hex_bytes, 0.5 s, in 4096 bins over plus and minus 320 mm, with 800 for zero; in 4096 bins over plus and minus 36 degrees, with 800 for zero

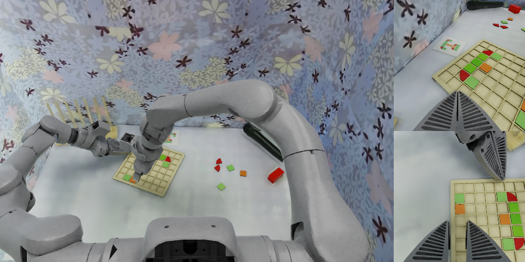R -199 925 582, -28 95 11, 39 0 92, 32. L -272 975 732, 66 70 26, 37 0 -93, 0. Camera 998, 1 75 66, 100 -2 0

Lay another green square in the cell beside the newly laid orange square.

7498708047C6796844B84800800800800800800FFF
